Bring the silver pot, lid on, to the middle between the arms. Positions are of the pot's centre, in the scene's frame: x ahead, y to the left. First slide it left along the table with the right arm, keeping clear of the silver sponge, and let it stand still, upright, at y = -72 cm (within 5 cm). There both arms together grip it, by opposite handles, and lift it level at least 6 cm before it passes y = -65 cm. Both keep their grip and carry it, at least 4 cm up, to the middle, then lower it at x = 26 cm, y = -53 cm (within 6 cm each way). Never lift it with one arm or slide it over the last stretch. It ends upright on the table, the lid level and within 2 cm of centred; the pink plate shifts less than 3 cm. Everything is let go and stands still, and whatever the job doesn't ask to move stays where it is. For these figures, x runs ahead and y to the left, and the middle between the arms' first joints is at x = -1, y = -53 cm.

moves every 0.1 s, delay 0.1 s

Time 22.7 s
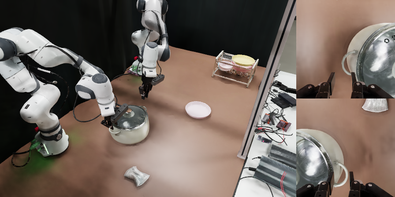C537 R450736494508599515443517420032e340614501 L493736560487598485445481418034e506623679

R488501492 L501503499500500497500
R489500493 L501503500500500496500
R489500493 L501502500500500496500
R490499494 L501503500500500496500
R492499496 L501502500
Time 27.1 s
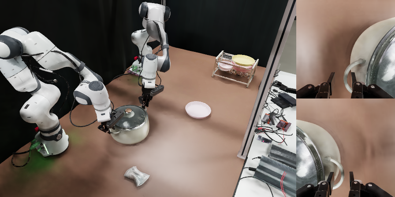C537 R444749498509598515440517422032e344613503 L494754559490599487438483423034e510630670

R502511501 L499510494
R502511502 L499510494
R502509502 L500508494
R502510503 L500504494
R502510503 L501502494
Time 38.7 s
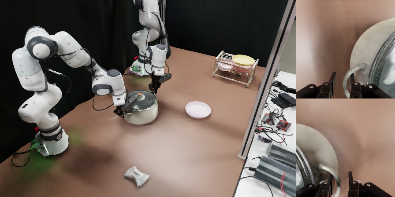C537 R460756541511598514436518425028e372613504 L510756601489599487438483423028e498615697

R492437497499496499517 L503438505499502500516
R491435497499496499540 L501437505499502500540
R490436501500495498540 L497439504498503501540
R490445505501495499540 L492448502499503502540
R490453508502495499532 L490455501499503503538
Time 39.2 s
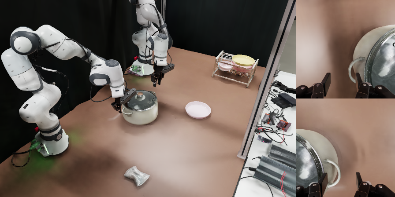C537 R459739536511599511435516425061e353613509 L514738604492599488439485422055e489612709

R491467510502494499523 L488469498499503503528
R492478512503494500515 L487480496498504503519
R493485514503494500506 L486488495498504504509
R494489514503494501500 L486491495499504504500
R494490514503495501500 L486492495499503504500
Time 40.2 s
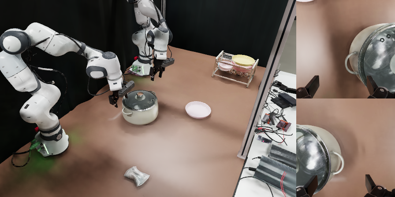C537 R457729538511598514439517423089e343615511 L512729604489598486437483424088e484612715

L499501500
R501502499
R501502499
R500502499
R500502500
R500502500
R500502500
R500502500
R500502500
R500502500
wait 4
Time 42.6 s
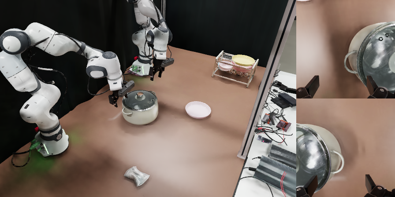C537 R457729538510598514439517423089e343615511 L512729604489598487437482424088e484612715

done
